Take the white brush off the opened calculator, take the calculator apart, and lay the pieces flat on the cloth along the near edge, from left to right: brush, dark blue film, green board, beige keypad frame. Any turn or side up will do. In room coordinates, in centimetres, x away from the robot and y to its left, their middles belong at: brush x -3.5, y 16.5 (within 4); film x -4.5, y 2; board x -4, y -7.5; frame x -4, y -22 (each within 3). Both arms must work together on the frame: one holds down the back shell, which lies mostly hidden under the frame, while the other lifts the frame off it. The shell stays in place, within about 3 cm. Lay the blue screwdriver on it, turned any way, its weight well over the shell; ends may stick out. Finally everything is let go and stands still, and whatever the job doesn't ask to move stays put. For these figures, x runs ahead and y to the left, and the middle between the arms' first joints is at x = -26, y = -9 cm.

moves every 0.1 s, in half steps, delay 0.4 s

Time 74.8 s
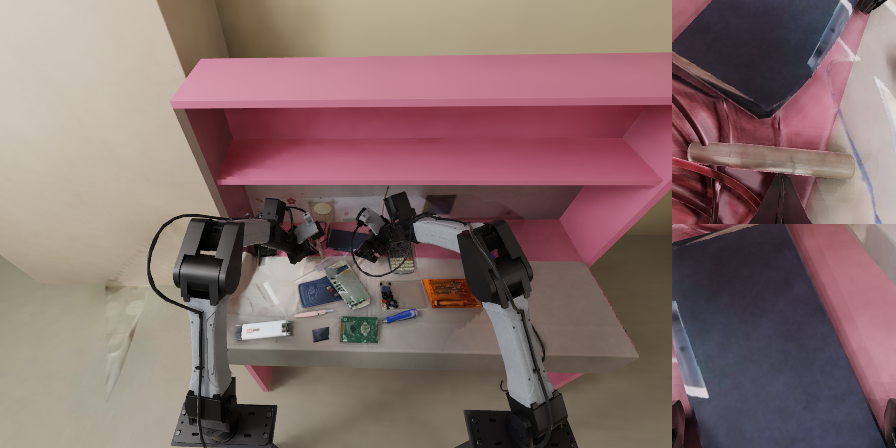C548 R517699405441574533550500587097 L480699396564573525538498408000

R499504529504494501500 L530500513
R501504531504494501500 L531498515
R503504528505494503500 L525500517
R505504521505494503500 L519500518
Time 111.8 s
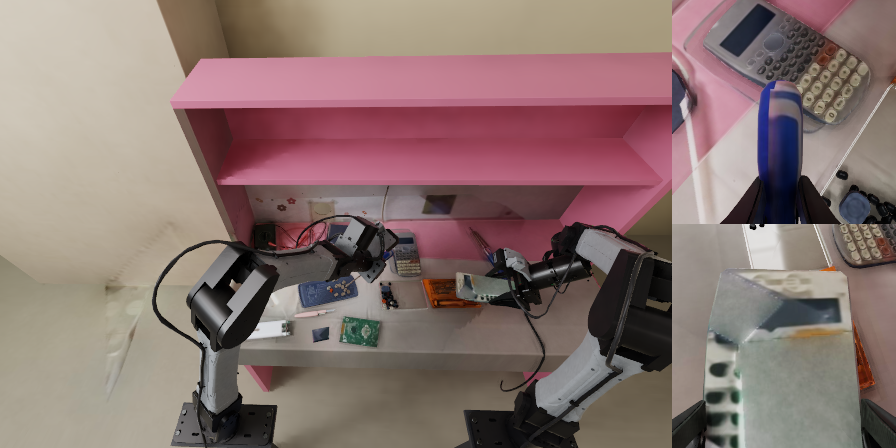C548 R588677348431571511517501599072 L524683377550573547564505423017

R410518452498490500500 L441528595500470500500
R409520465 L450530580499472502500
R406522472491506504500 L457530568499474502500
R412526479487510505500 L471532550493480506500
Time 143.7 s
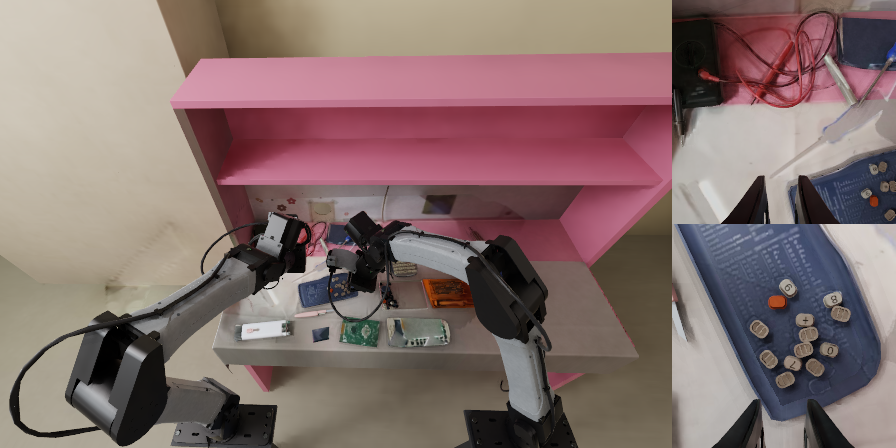C548 R505691361464593506520502598022 L467664370502574567600500497016

hold
hold
R498504499500494500495
R498508499500486500495
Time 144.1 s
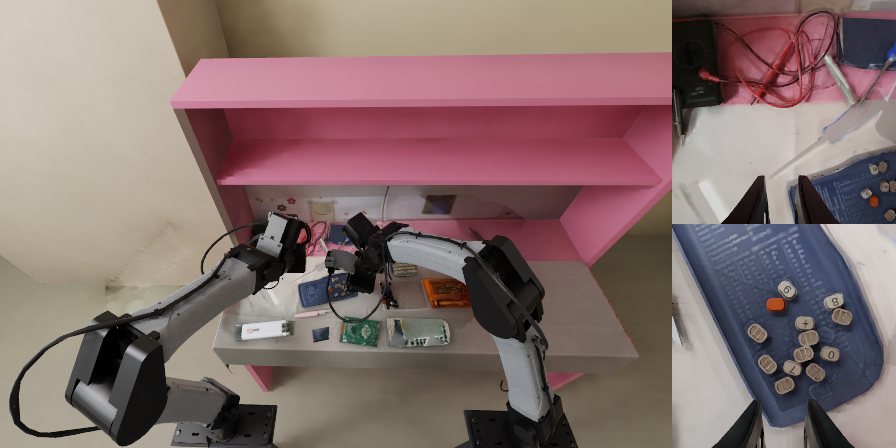C548 R505692361464593506520501598022 L467664370502574567600500497016

R496514499500474500500
R495518497500462500500
R499518494498464500500
R498516492499470502500
R500514494497480503500
R500514494497486503500
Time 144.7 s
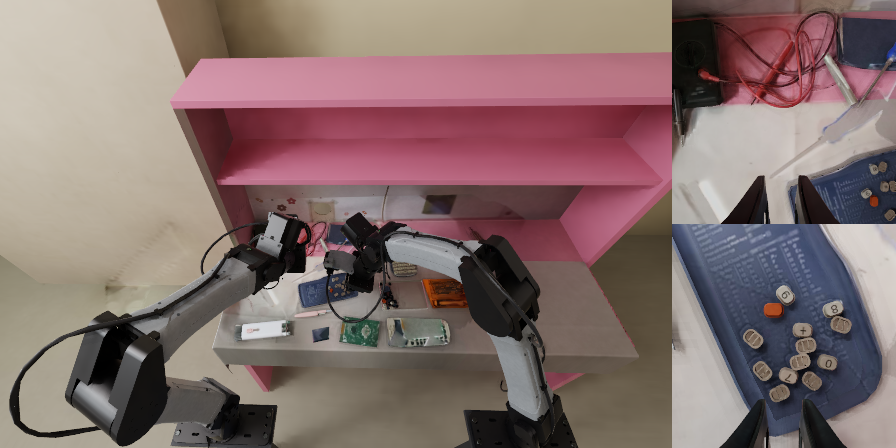C548 R504693362465593505515500599017 L467664370502574567600500497016

R501514496497492503500
R503516495497494503500
R503512495497496503500
R506510492495496503500
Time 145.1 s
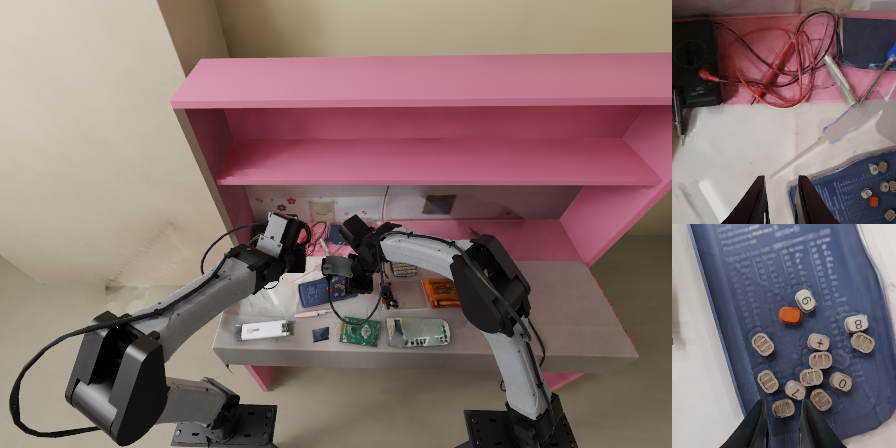C548 R503697361465594501502500600017 L467664370502574567600500497016

R508510490494496501500
R508510490494496501500
R508510490494496501500
R510510489494496501500
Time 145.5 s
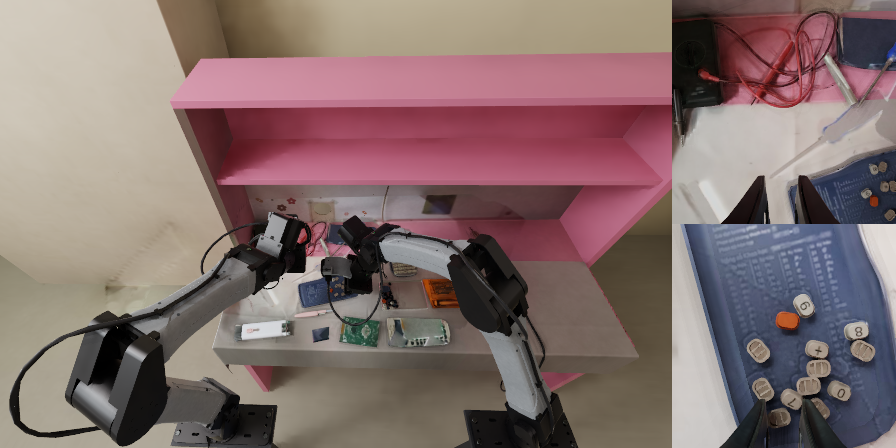C548 R503698362465594502501498600017 L467664370502574567600500497016

R510510489494496501500
R511510493
R508506498
R506504499
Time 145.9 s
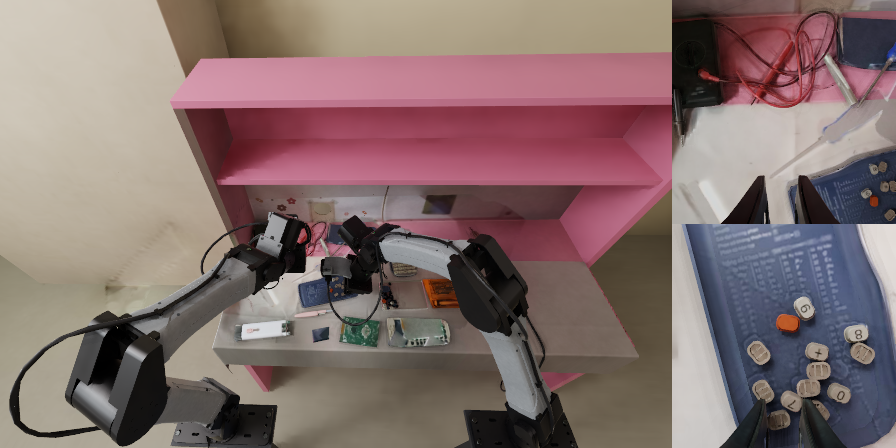C548 R502697362464593501500499600017 L467664370502574567600500497016

R504504499
R504504499
R504502499
R503502497
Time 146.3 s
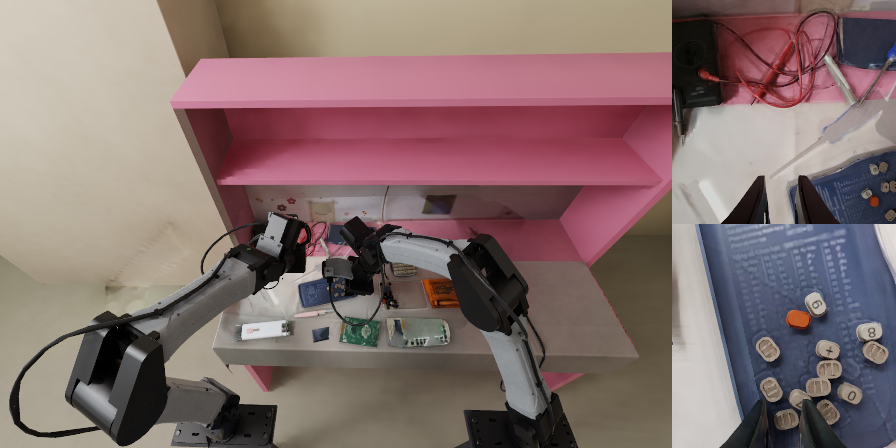C548 R503698361463593499499501600017 L467664370502574567600500497016

R504502499
R504502499
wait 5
R506504499
R510504498
R510504498
R508504498
R506502500499502496495
R506502500499502496495
R504502501501500498495
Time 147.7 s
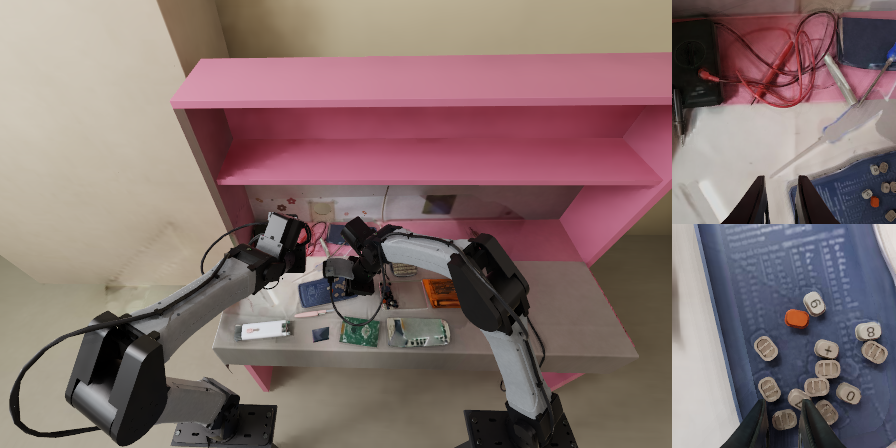C548 R503699361462592499499501600017 L467664370502574567600500497016

hold
hold
hold
hold
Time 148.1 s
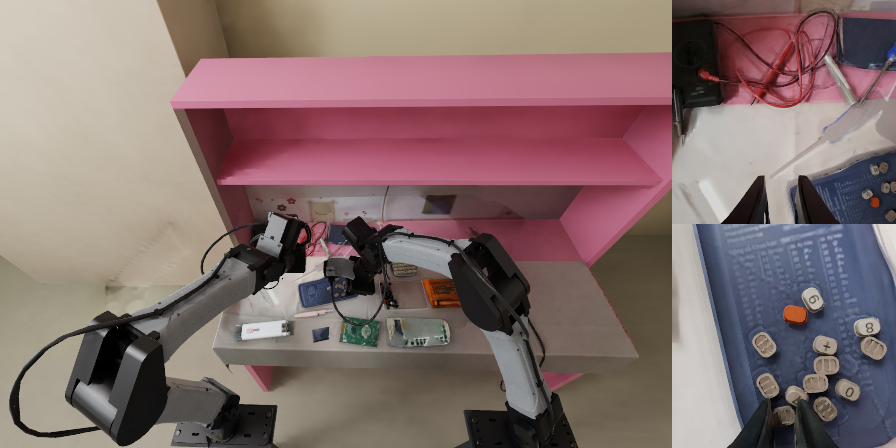C548 R504699361462592499499501600012 L467664370502574567600500497016

hold
R503500503
R506498507
R509498510
R510498514
R511498518
R508496523
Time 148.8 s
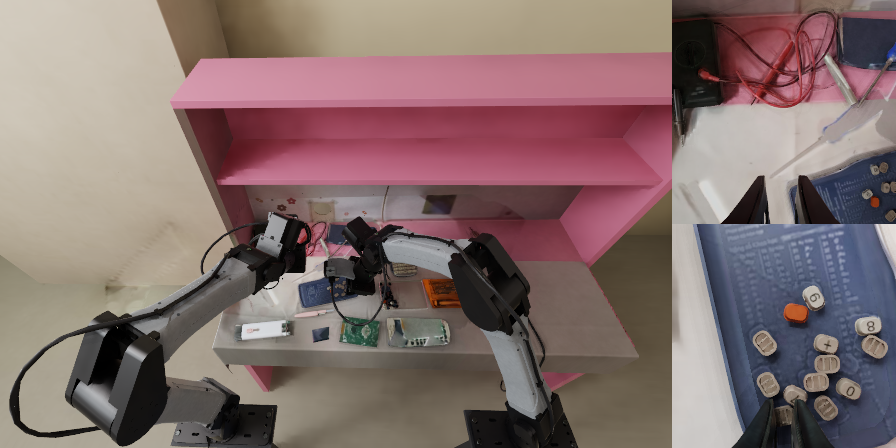C548 R504699361462593499499501600010 L467664370502574567600500497016

R504496526
R501496531
R497496530
R494496526
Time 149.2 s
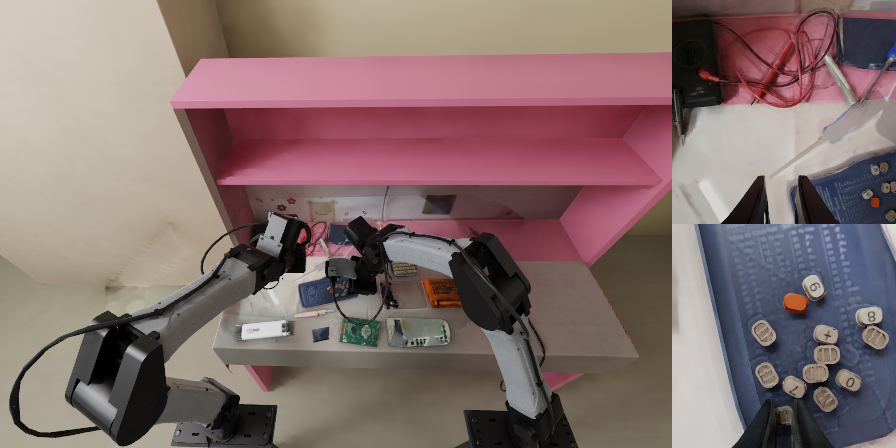C548 R505699361463593498498501600010 L467664370502574567600500497016

R494496524
R493496522
R493496522
R493496522
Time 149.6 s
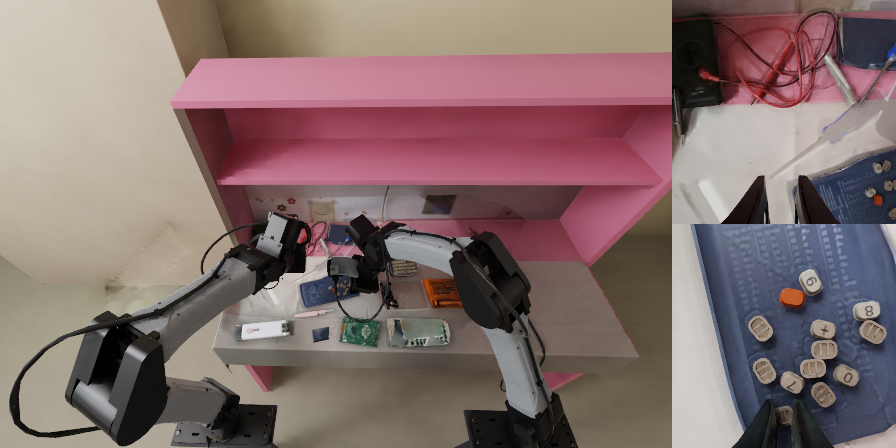C548 R506699362464593497498502600010 L467664370502574567600500497016

R496496517
R497496511
R498498507
R497498505
R497498503
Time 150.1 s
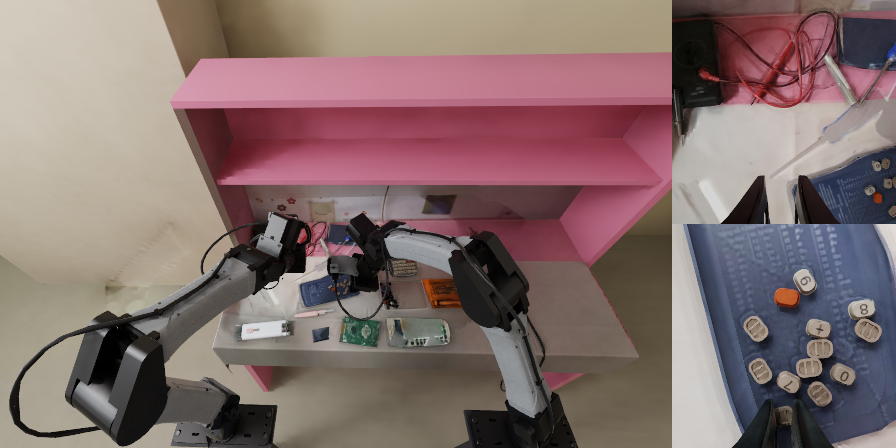C548 R506699363464593498498502600010 L467664370502574567600500497016

hold
hold
hold
hold
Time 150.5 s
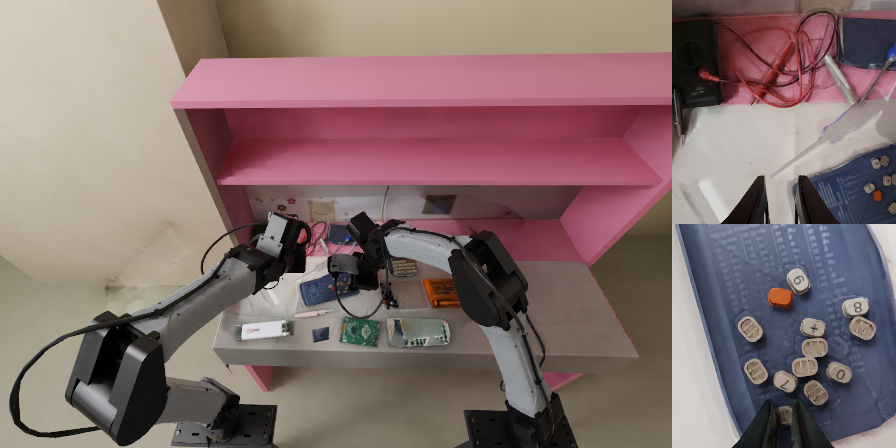C548 R506699364464593498499502600010 L467664370502574567600500497016

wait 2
R498496499
R499496496
R500496498500500500507
R500496498500500500507
R499496496
R499496496
R499496496
R499496496
R498486499500500502500
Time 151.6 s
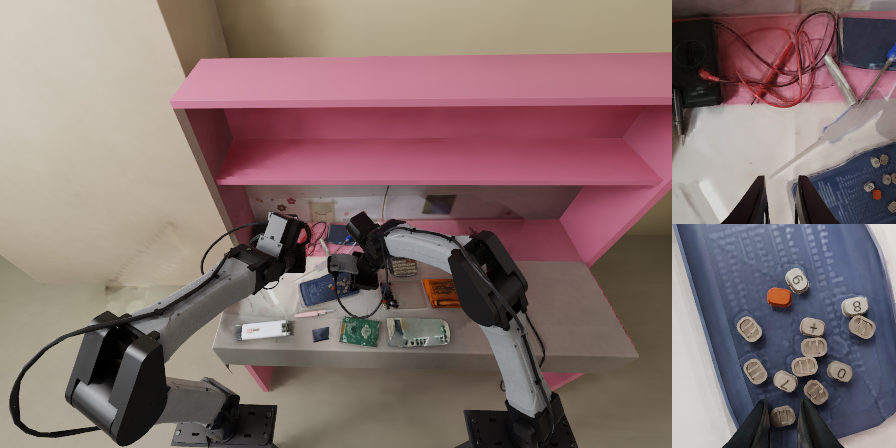C548 R506699365464593499499501600016 L467664370502574567600500497016

R496476499503500503500
R494460501504500509500
R492442502508500515500
R492426502510500522500
R494412500511500526500
R501410496507500529500
R504416491505498530500
R525426484500502525511
R544430477498504523511
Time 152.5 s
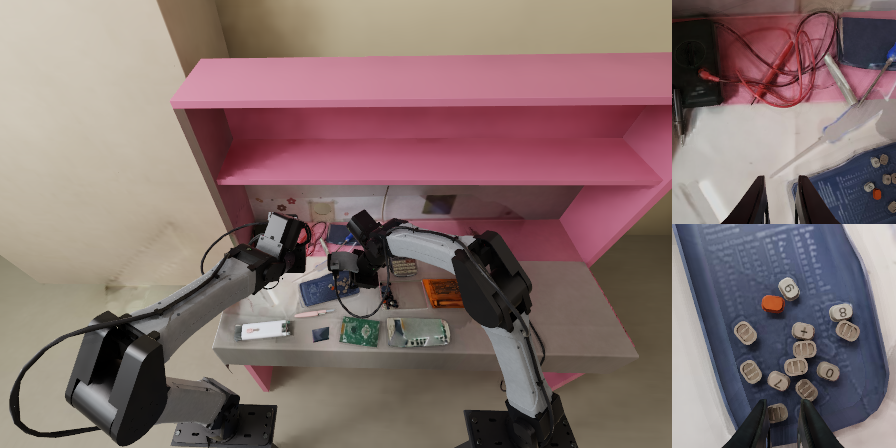C548 R506696366460592502499497600016 L467664370502574567600500497016

R562428474496508524516
R572426474496510524511
R576424473496510524517
R575428471496510524512
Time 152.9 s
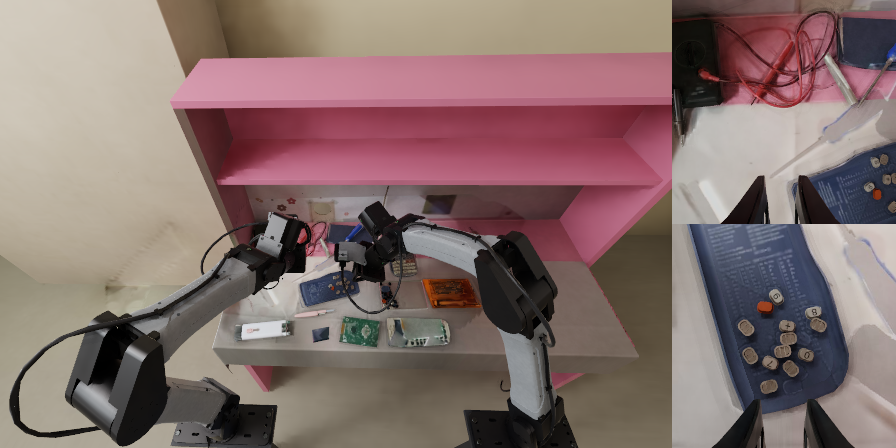C548 R508688366452588506501494600022 L467664370502574567600500497016

R568436469496508524516
R560442469495506522511
R540454469495502520506
R524460473496500517500
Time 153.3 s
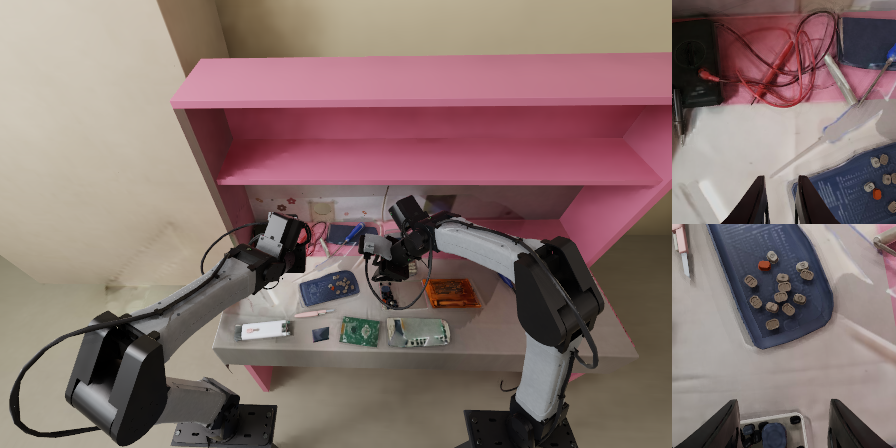C548 R523679365446584509511497599046 L467664370502574567600500497016

R508470475497496513500
R501476477499496511500
R495478481500496510500
R495478481500496510500
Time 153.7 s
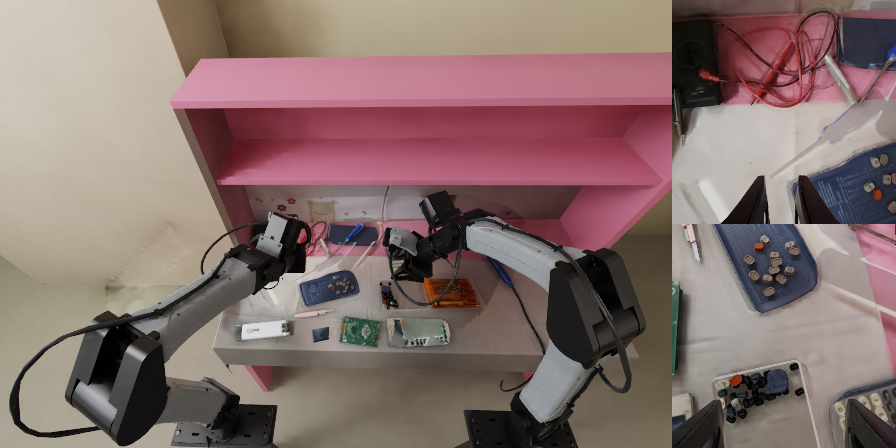C548 R533673363442580511518500598060 L467664370502574567600500497016

R496478483500496510500
R496478483500496510500
R497480486502498508500
R498488492
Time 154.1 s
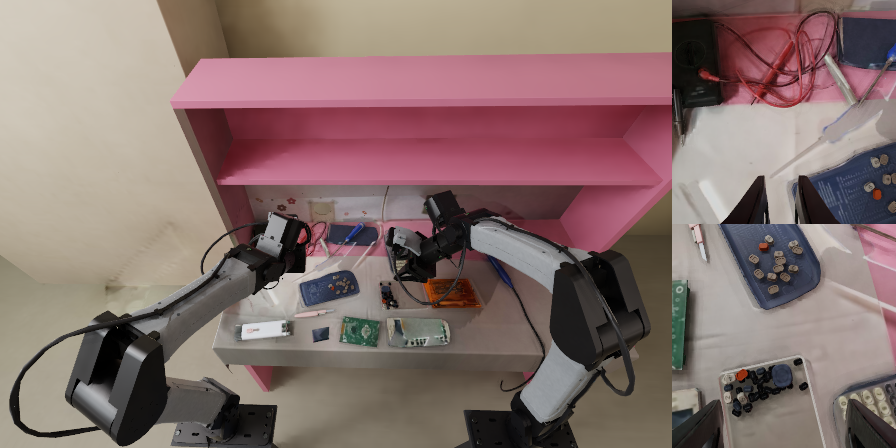C548 R534672362441580510518501598060 L467664370502574567600500497016

R499498496
hold
hold
hold
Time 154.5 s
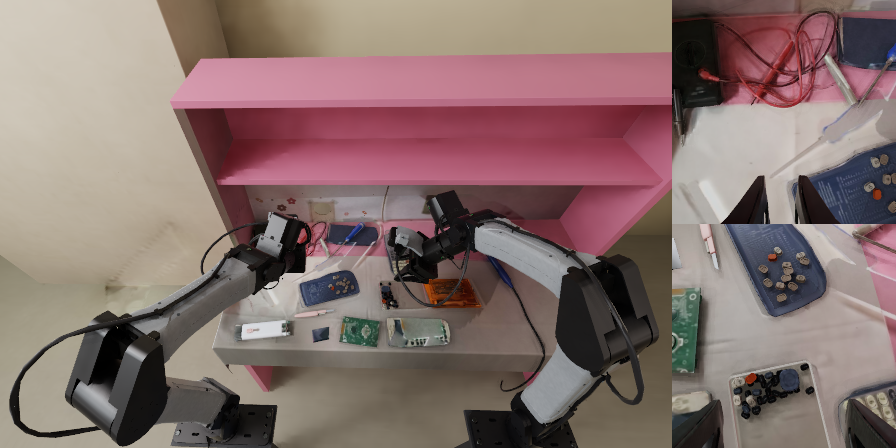C548 R534670360438577510517501599060 L467664370502574567600500497016

hold
hold
hold
hold
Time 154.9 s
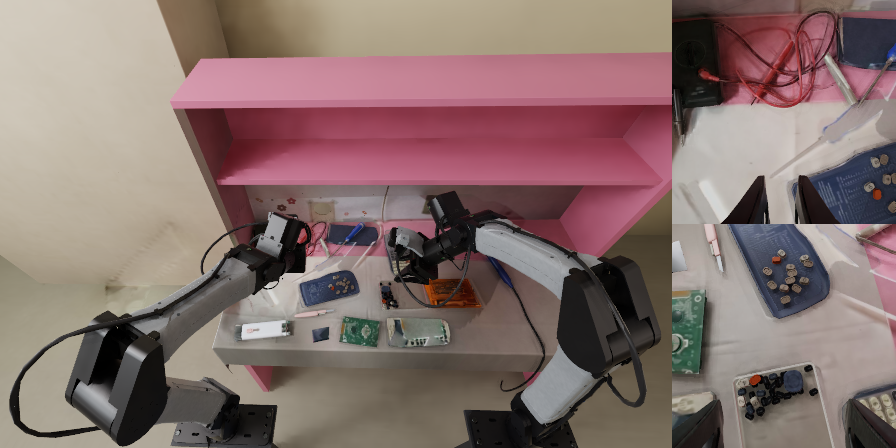C548 R534670360437577509516501599060 L467664370502574567600500497016

hold
hold
hold
hold
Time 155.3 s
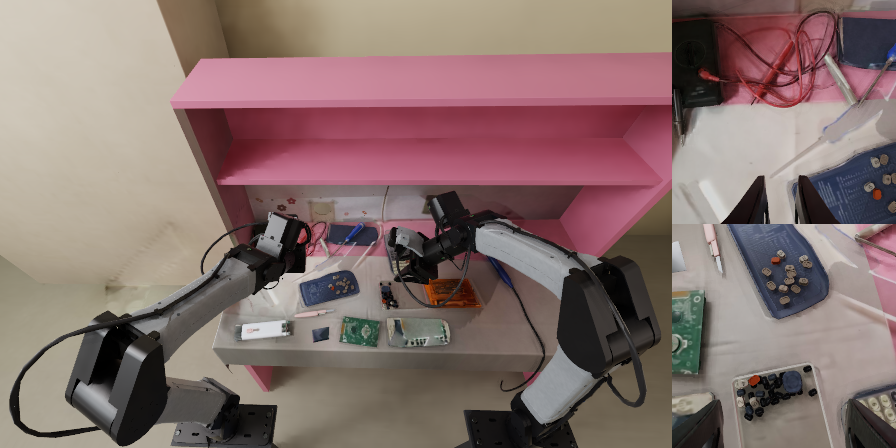C548 R534670360437577510516501599060 L467664370502574567600500497016

hold
hold
hold
hold
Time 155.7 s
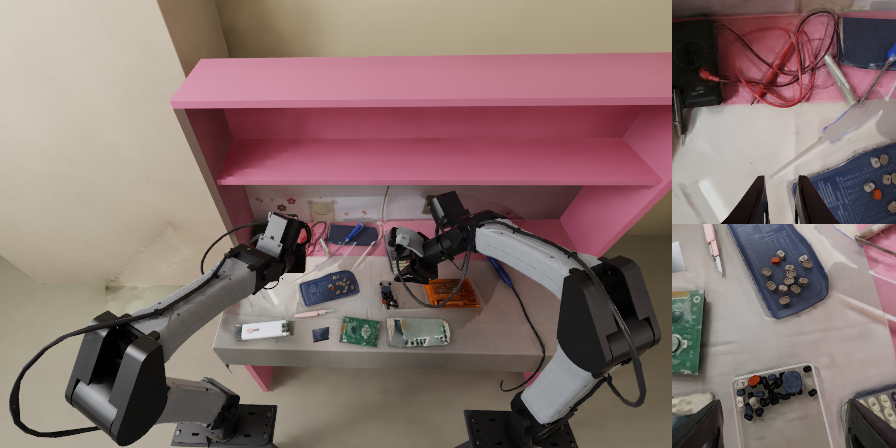C548 R534670360437577510516501599060 L467664370502574567600500497016

done
